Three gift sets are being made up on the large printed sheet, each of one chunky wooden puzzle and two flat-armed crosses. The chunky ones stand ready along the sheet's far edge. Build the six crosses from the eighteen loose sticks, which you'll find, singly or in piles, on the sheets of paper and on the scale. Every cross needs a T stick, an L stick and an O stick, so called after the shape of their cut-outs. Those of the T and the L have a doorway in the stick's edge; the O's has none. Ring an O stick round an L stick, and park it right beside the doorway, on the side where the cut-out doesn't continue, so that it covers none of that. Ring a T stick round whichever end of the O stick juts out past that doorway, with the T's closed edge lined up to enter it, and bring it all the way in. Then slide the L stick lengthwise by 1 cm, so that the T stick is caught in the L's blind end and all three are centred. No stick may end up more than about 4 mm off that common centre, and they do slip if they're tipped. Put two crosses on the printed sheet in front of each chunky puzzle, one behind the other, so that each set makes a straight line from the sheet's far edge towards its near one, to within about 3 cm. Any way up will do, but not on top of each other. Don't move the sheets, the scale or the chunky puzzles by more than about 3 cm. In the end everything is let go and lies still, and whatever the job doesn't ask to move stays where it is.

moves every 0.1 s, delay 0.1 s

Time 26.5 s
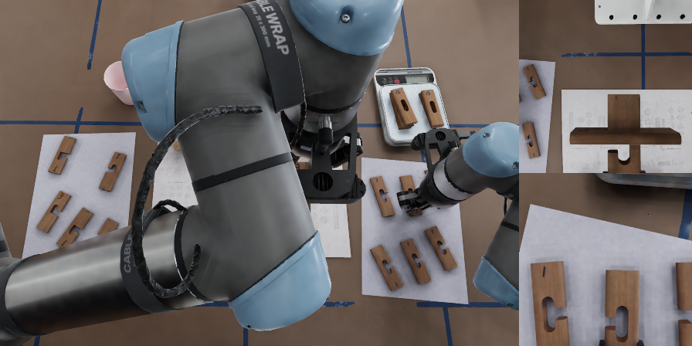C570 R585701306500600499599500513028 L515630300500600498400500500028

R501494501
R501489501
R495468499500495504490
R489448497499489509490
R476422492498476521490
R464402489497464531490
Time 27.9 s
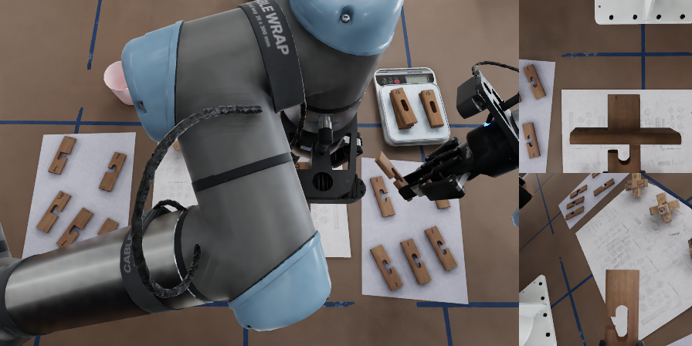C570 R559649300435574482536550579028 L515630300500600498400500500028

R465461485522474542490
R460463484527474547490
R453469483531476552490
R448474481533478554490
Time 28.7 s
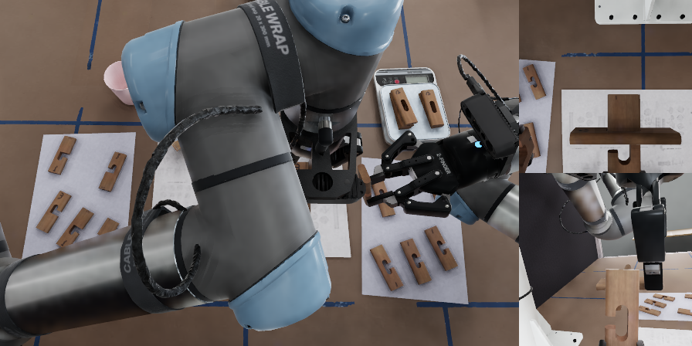C570 R538635293407524472475512596028 L515630300500600498400500500028

R476500491504498507490
R485500494502499504490
R491500496
R495500498
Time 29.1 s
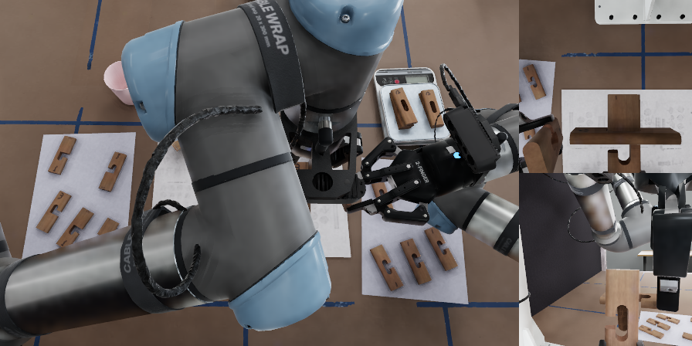C570 R531635291406517471471505596028 L515630300500600498400500500028

R497499499
R498499499
hold
hold
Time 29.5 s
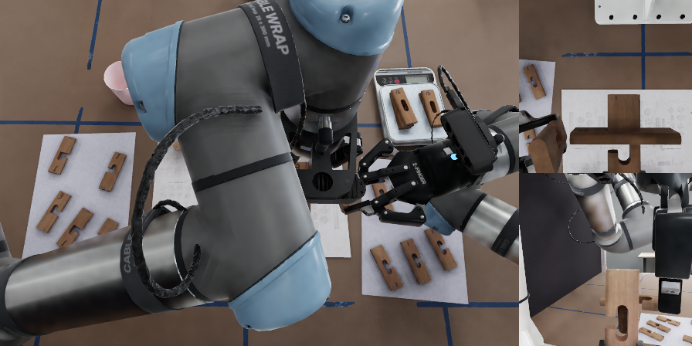C570 R531635290406517471471505596028 L515630300500600498400500500028

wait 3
R499500500
R499501501
R497503501501500499490
R495504502
R495505502
R495505502502500499490
R496505500
R498504499
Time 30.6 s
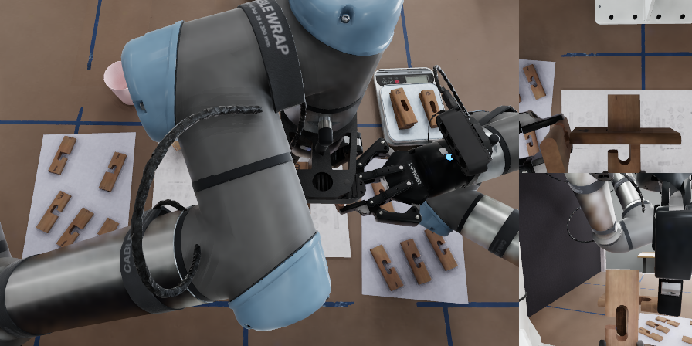C570 R529635291406517471471504596028 L515630300500600498400500500028

R499504498
R499504498
R499504498500502500490
R499503498500503501490
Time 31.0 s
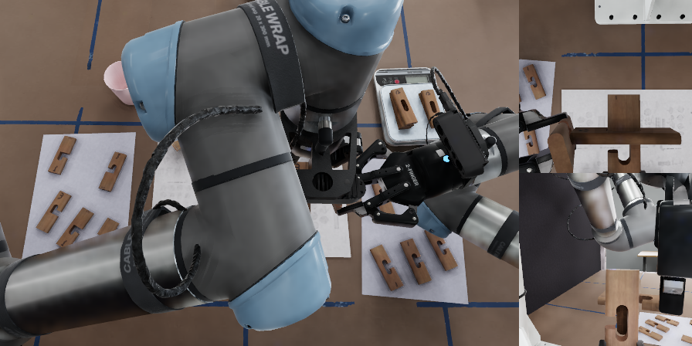C570 R528636290406518471471503596028 L515630300500600498400500500028

R499503498500506503490
R498502499501507504490
R498502499501509505490
R497502499501510506490
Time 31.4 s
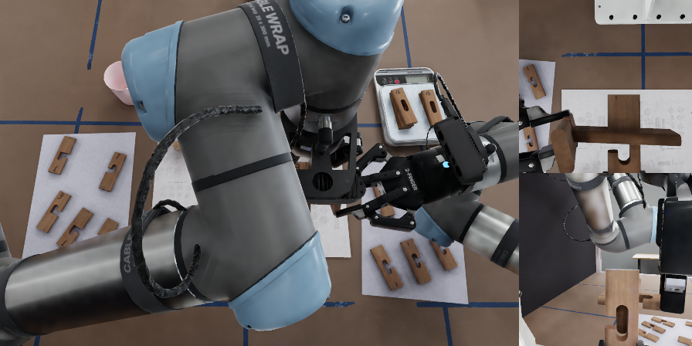C570 R528637290404516475475502597028 L515630300500600498400500500028

R497501499501510506490
R497501499501510506490
R497501499501508505490
R498501500501507504490
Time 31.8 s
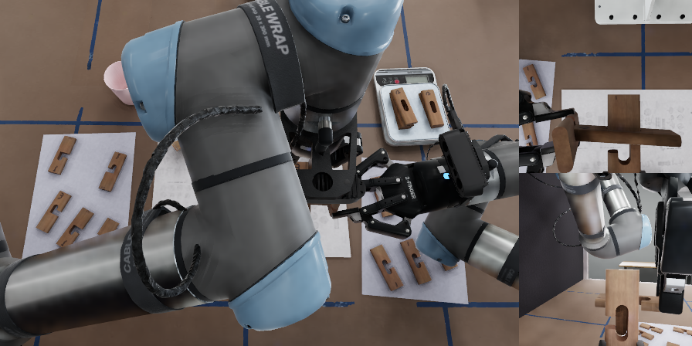C570 R527637289402511483483500599028 L515630300500600498400500500028

R499501500501505503490
R500501500500503501490
hold
hold
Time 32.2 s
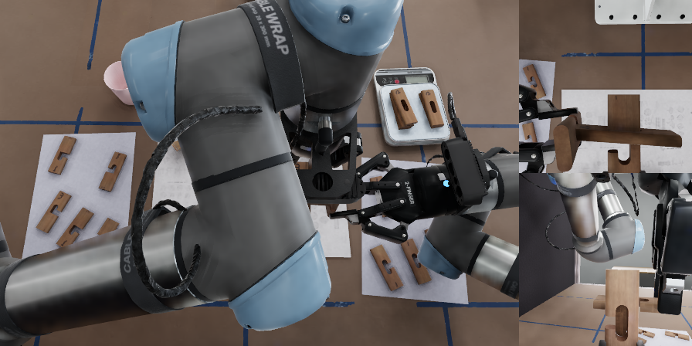C570 R527637289401508488487499599028 L515630300500600498400500500028

hold
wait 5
R499500500501502502490
R498500500501505503490
R497499500501510506490
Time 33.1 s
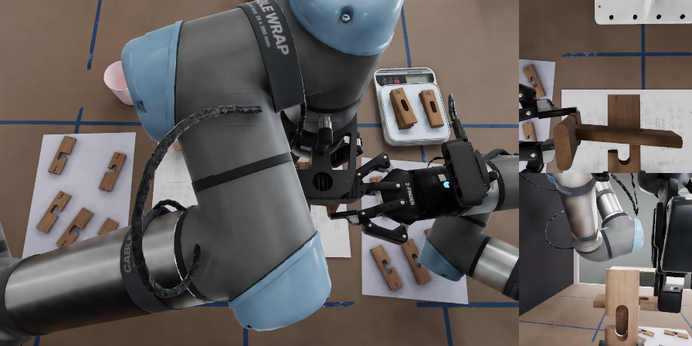C570 R527637289401508488488499599028 L515630300500600498400500500028

R496500500501514507490
R494499500501515508490
R492499501501514508490
R488499502501508505490
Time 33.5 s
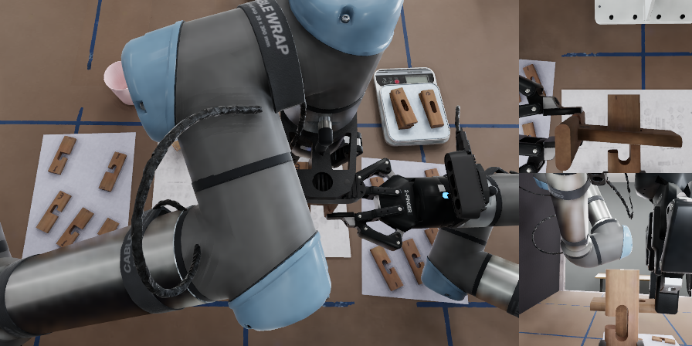C570 R526637289400503498498498600028 L515630300500600498400500500028

R484499502501503503490
R484499502501499501490
R483500502
R486501501
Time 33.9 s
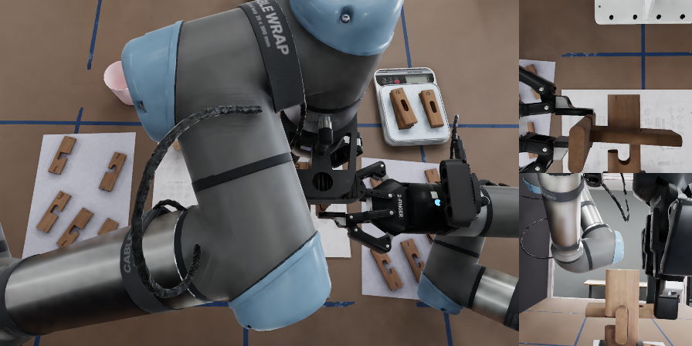C570 R522637290400500503503497600028 L515630300500600498400500500028

R488500502
R491500502
R492500501
R493500501
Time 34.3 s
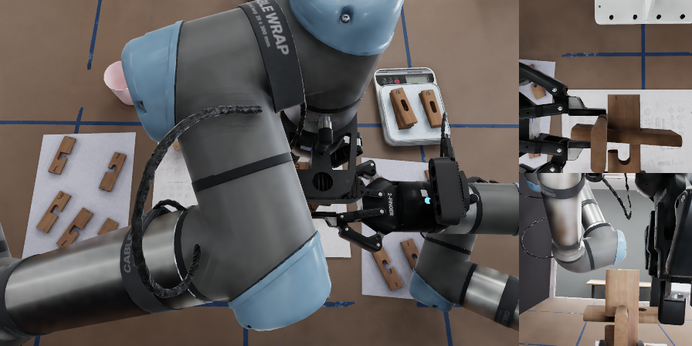C570 R519637290400500501501497600028 L515630300500600498400500500028

R494501501
R495501500
R497501500
hold
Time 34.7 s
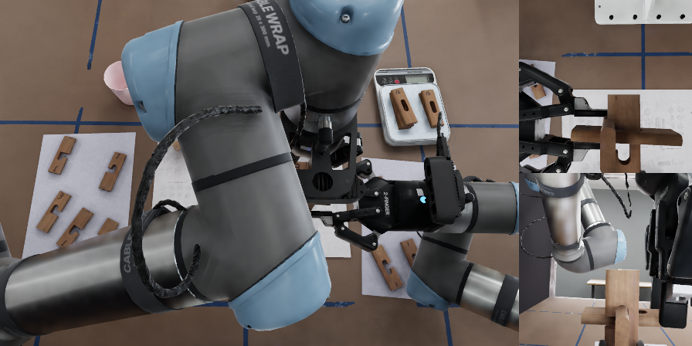C570 R518636290400500501501497600028 L515630300500600498400500500028

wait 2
R497500500500499500490
R495500500
R492500500
R490500500
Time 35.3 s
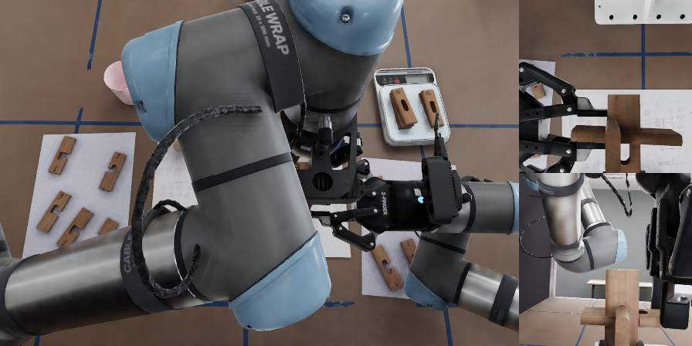C570 R517637290400500501501497600028 L515630300500600498400500500028

R491500500
R493500500 L500500499
R495500499 L500500497
R497500500 L500500495
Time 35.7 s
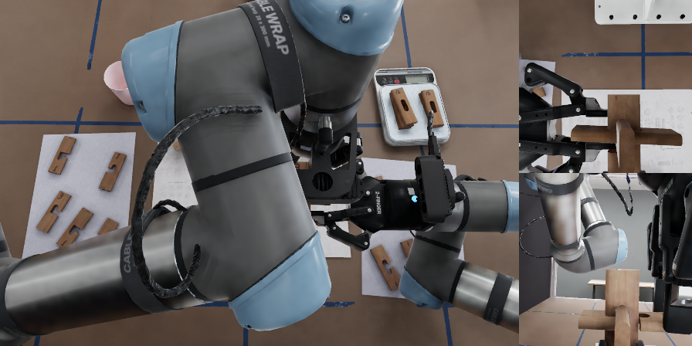C570 R515637290400500500500497600028 L515630300500600498400500500028

L500500493
L500500491
L500500491
L500500492
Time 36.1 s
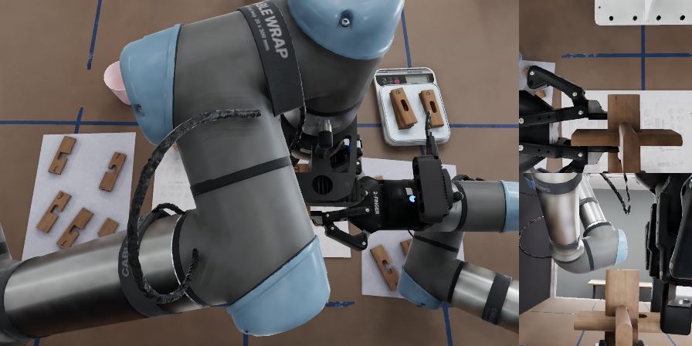C570 R514637290400500500500497600028 L515630299500600498400500500028

L500500494
L501501496
R502500500499500499514 L501501497
R503500500499500499512 L501501498
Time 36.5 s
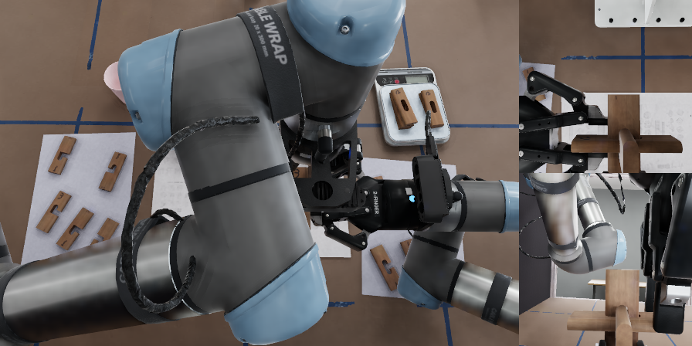C570 R514637290400500500500497600028 L515630298500600498400500500028

R511500500499500500512 L501500498
R518499500500500500513
R522495500500500495495
R523491500500500491483
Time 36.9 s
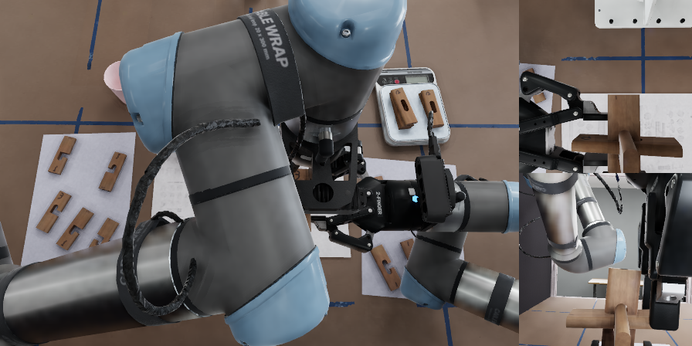C570 R516637290400501500500498600040 L515630298500600498400500500028

R517486500500500483484
R512482500500501477484
R507481500500501476495
R504481499500501476500
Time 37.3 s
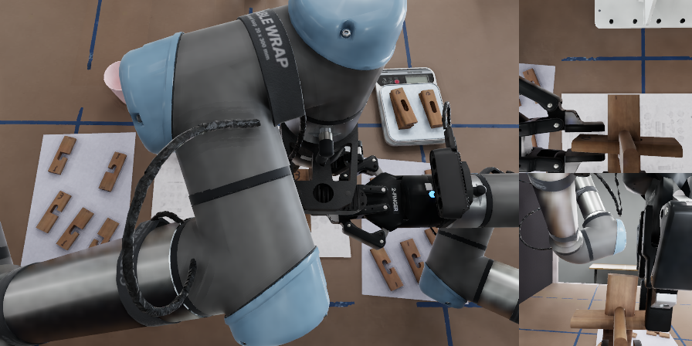C570 R520634290401513500500498600024 L515630298500600498400500500028

R503485499500501482500
R503489499500500488500
R502493500500500494476
R502496500500500497476
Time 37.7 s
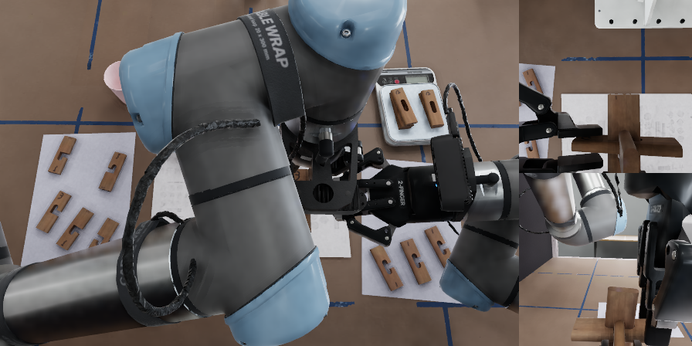C570 R521631290404529501500498600024 L515630298500600498400500500028

R501497500500500499476
R501498500
R501499500500500500488
R501499501500500500490
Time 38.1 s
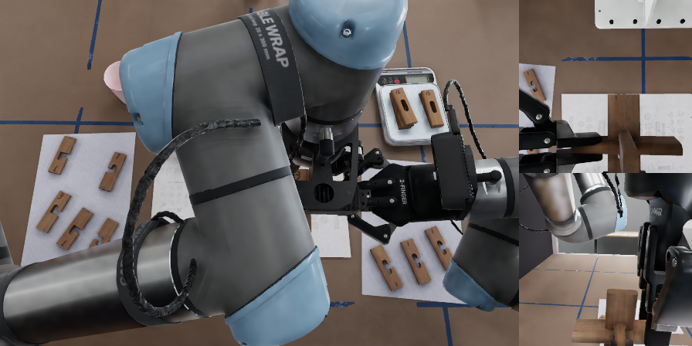C570 R521630290405530501500498600010 L515630298500600498400500500028

R500499501500500500490
R500499500500500500490
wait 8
L500501500500500500518
L500500500500500500518
